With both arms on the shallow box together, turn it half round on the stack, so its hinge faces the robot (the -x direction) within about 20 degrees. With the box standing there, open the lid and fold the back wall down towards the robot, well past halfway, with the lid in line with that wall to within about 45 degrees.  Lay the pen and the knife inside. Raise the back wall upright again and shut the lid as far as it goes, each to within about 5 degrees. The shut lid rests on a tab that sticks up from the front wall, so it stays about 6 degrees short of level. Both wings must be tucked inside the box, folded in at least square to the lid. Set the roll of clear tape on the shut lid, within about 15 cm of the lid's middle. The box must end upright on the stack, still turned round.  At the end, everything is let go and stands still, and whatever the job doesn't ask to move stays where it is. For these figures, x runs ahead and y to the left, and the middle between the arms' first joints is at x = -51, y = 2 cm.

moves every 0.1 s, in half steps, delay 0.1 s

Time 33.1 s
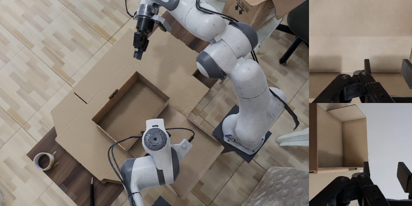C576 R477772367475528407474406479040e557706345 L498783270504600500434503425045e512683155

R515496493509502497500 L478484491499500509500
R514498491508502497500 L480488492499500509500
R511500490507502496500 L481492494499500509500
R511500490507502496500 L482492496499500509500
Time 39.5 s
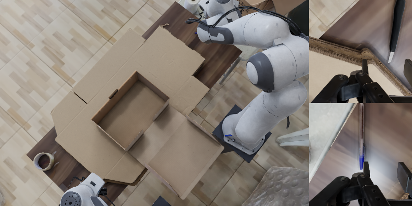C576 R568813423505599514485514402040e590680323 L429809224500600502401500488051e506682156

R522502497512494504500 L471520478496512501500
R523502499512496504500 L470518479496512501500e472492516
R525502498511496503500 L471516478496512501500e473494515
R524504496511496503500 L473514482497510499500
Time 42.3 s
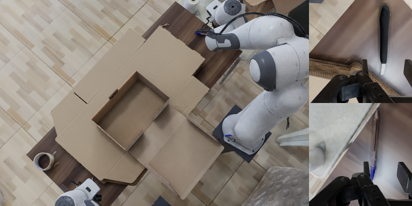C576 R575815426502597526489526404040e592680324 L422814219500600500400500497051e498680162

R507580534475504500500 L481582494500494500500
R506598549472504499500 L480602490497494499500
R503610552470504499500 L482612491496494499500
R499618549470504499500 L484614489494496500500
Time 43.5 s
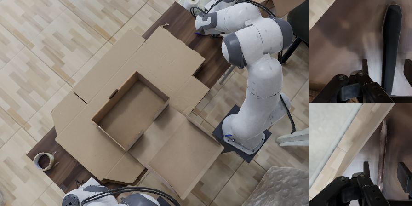C576 R578841433503600502488503401040e578696348 L419842219500600501400501494051e478682207

R485520501496504506460 L494506489498498501460
R485520501494504506460 L497506491500498500460
R490518501495502504463 L497506492498498501460
R495514504496502501473 L499504496498498501463
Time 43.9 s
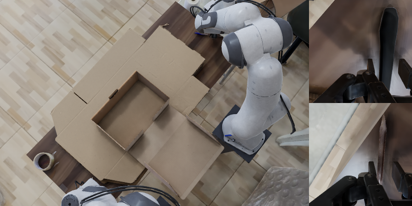C576 R577842433501600501487501401027e578696348 L418843218500600501400500494037e478682207

R497510503498500501483 L499504498498498501474
R498504501500500500493 L500502500500498500483
R499504498500500500493 L500502500500500500483
R499504498500500500493 L502502499500500500483
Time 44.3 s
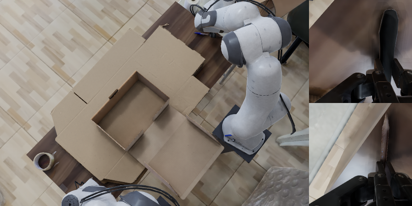C576 R577843433500600500486500401007e578697350 L418843218500600500400500493018e477682208

R499504498
R499504498
R499504498
R499504498
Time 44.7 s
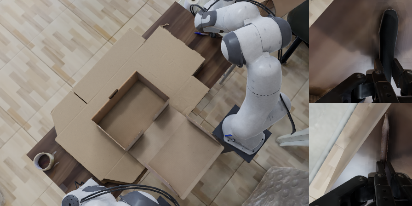C576 R577843433500600500486500401007e578697349 L418843218500600501400500493018e477682207

R492464490 L502462499
R486424484 L502422499
R468392467 L509384508e562464245
R454362452 L524352521507494496490e589472198
R464384451 L532364525509492497490e585478218
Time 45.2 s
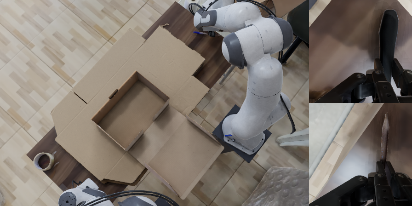C576 R573838433500600499487499401007e578695346 L415839217499600495400499497018e479681201

R464384436 L537348534513490500490e601494222
R466388425 L534338539511490503490e610512244
R463382413 L539340554511490503490
R454374406 L543350564511492503490
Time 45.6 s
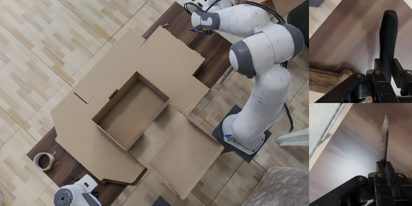C576 R566825429499600500488499401007e581688337 L418825220501600496400501497018e487677177

R452370400 L545362565507494502490
R454372400 L544370561503494503490
R474404422 L532408540501494502490
R494438445 L522442522502492499490
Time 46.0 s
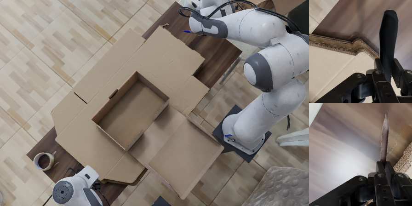C576 R556810419500600499488499401007e589681324 L423805231500600499400500496018e497681158

R511468465 L515472506502492499490
R517484475501504497493 L513486500501492497490
R516490480503504495493 L512490498501494497490
R512488485 L512490498501494497490
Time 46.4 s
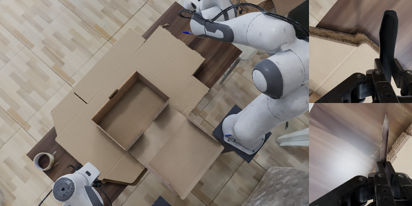C576 R554803413499600499488499401007e594678318 L425799234499600500400499496018e500682155

R507486489 L511490501
R503488495 L506492500
R501494497 L502494499
hold
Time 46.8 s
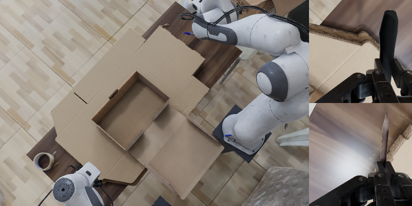C576 R556802411500600500486500401007e596678316 L426798234501600500400501493018e500683153

hold
R499504503 L497502497
R499502504 L497504499
R499502504 L497504499
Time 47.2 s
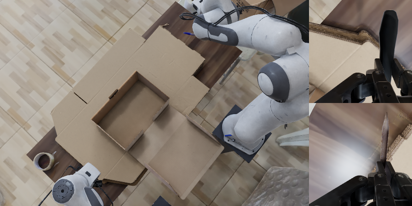C576 R556802411500600500486500401007e597678315 L426797234501600501400501493018e500683152

R499502504
R499502504
R499502504
R499502504
R499502504
R480500484 L502502506
R459496461 L503502514498498501490
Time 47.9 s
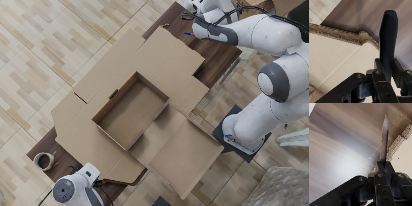C576 R556802411500600500486500401007e596678315 L426797233500600501400500494018e500683152

R442492441 L503500522498496501490
R433488426 L503498528
R432482415 L502496531500496500490
R437478413 L499494534501494502490
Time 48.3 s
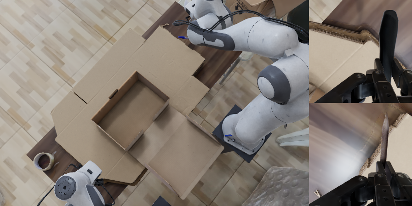C576 R547802405502600500486500401007e596677314 L427798235500600500400500492018e499683152

R441478412 L498492537503494501490
R444478413 L496492539502494499490
R444478415 L498492539502494499490
R444480415 L497492541502494499490
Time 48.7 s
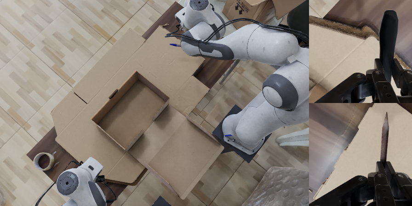C576 R537800394502600500486500401007e598677310 L428798238500600499400500490018e498682154

R442480416 L497492541502494499490
R442480416 L499494540502494499490
R442482416 L499494540502494499490
R444482415 L499494542502494499490
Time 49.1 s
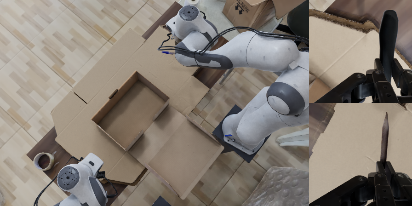C576 R526798383502600500487501401007e599676307 L429797241500600499401500488018e496681156

R445482417 L499494542504494499490
R445482417 L499494542504494499490
R442482416 L499494542502494499490
R442482416 L499492540502494499490
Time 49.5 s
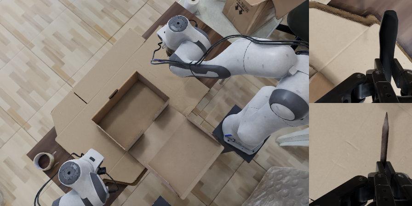C576 R518797373502600501487502401007e599676305 L430797245500600499401500487018e495681159

R440482415495506504493 L498492543502494499490
R438482415495510504493 L498494543502494499490
R435482419495512504493 L499494542504494499490
R435484419495522504493 L499494542504494499490
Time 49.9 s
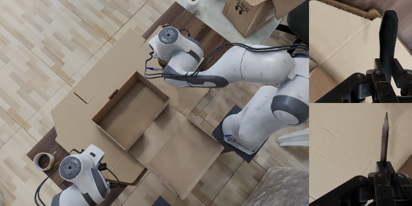C576 R508795361502600502485502401007e598676303 L430796249500600499401500484018e494680162

R434488417495532504493 L499494542504494499490
R432494417495540504493 L499494542502494499490
R432498417494542502493 L499494542502494499490
R430500418494544502493 L500496544502494499490
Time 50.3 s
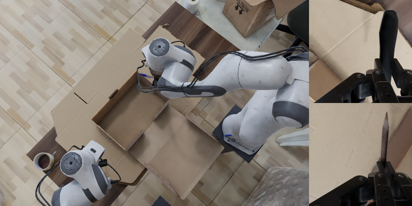C576 R499793350500600503471503404007e596676301 L431796252500600499402500482018e493679164

R430502418494544500493 L500496544504494499490
R428504417492544501493 L500496544504494499490
R428506417492544501493 L501496542504494499490
R435530425492540501493 L501494542502494499490
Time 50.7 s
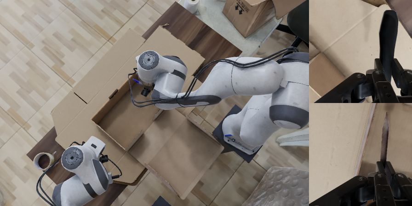C576 R491793340500600503453503412007e593676301 L431796256500600499402500480018e492678167

R444552434492536501493 L502494544503494501490
R452566444492530501493 L502494544502494499490
R461582465494520502493 L502496544504494499490
R470592479495512504493 L500496544504494499490
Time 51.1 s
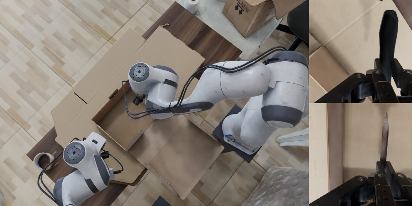C576 R484799329502600502437503423007e585678303 L432795260499600499402499478018e492678170

R478600491495506504493 L499496542504494499490
R485604494 L500496544504494499490
R491606497 L502496544504494499490
R493604498 L502496544504494499490
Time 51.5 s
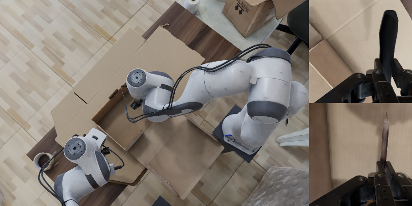C576 R481813327502600500434501425007e576680306 L433795263500600499403499476018e491677173

R496588499 L502496544502494499490
R496572501 L502496544502494499490
R495550504 L502496544502494499490
R495532504 L502496544504494499490
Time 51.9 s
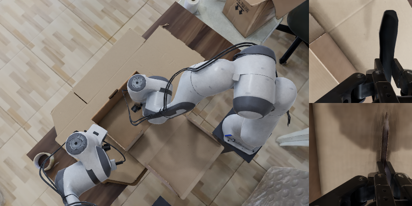C576 R481825327502600499434501425007e568684310 L434794267499600499403499474018e491677175

R495518504501502504518 L502496544504494499490
R495510504501502504518 L502498544504494499490
R496508501501502504517 L503498546504494499490
R496508501499500504508 L503498546504494499490
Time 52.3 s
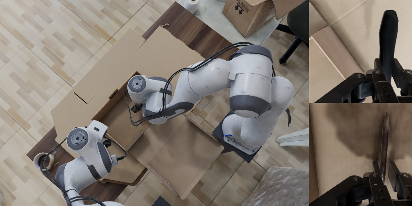C576 R481828327502600500434501425021e566684311 L434794270499600499404499472018e490677178

R494488502 L503498546503494497490
R498468501 L503498546503494497490
R500438500 L506498544504492499490
R502410499 L511498545502490499490
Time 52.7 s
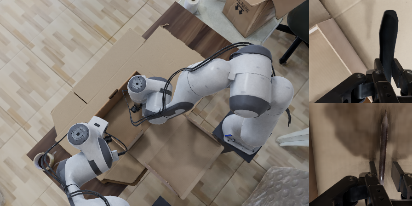C576 R480827327501600500434501425025e567684311 L435793274499600499405499470018e490677181

R508390497 L515498546502488499490
R511404494 L513498540503490497490
R516402492495500497500 L521500544503486497490
R522402490492500496500 L527500550503480497490
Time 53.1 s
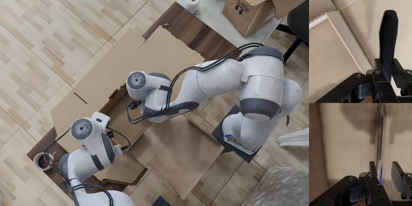C576 R479815329499600502433501426025e574681308 L437793278499600499406499466018e490677184

R525396492490500495500 L536500557504474499490
R523414492491500497500 L530500551504480499490
R538422506484506497500 L534502558504476499490
R555430519477512495500 L538502563503472497490
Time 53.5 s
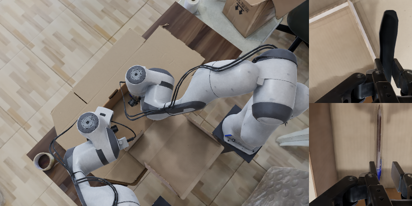C576 R480804329500600502431501427025e580679305 L441793282499600499410498457018e491676186

R559438525475512494500 L537502561503472497490
R568448532470516493500 L547502571504468499490
R573456530466520494500 L554502579504464499490
R585470526462522494475 L560510585503460497490
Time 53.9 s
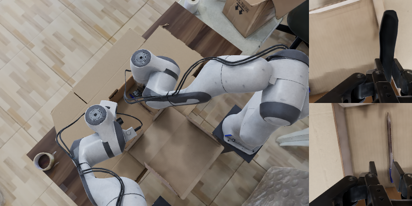C576 R488796335503600492424497435025e587677304 L448793290499600499417498444018e492677191

R590478523460524494475 L562520589503460497490
R594490511460526494479 L549546576503466497490
R597498501459526497489 L537570566503472497490
R599504488461526496500 L520590546501482497490
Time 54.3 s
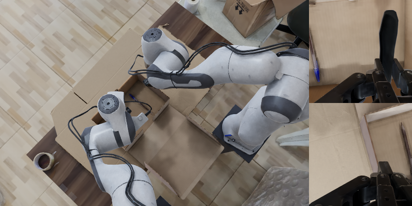C576 R501795342506597475414492449001e590677305 L457795299499600499429499430018e493677198

R597508482461526498500 L509600533501488497490
R596510478461526498500 L502604525503492497490
R595512475462526500500 L500604519504494499490
R590516468460528501500 L501604515
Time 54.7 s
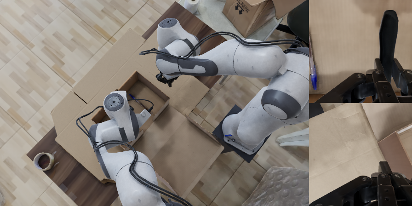C576 R516799344506591459407490465000e593677307 L459809302499600498433498426018e493680209

R585518459460530501500 L504604511
R575524445460530501500 L504588511
R566528438461532503500 L501572510505502496490
R552534428461530503500 L499550511505504496490
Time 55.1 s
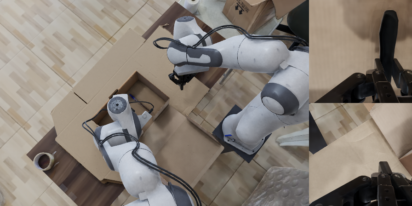C576 R528803341502584445403490480000e594677308 L459822303498600498435497424018e493683218

R542538423461530503500 L499534509505504496490
R534542419463530502500 L499520509505504496521
R530542420463530502500 L497510509505504496521
R529544423465532501500 L497506509507504496520
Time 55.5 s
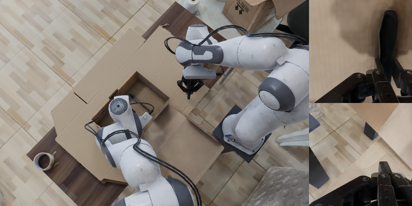C576 R538812330495572431400492499000e593677311 L460828303498600497435497424023e493685222

R528546425465532501500 L497506509507502496511
R529548429466534501500 L497488509505502496500
R528550432467534503500 L498468507505502496500
R519542445473530503500 L498438507505502496500
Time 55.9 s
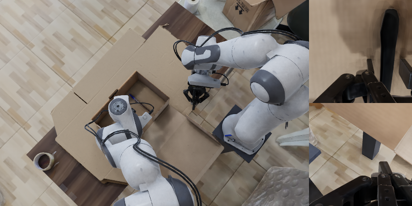C576 R544819318487559420401498515000e589679316 L459827303498600498435498424039e493685222

R512534460480524504500 L499412504
R503526472487520504500 L499392498
R497516484492516507500 L497406492
R492508494496514508500 L492406488497502497500
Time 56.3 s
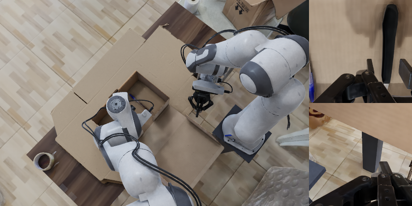C576 R548825311481551416403504524000e584681322 L460818305500600501434500425039e493682216

R487502500499510509500 L489406485
R487498504501510510500 L485400486494500496500
R485496505501508510500 L485418488
R485496505501508510500 L463430485488498489500
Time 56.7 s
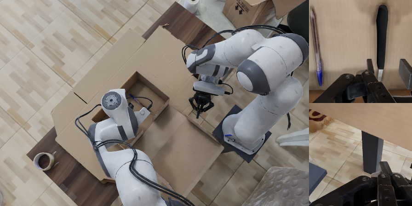C576 R549826310479549415404504526000e582682324 L459805305502600500433501426039e493680209

R489498504501506508500 L440444478482498483500
R494498500502504506500 L441460482482500483500
R497498499 L430474487480502477500
L427490491478502472500
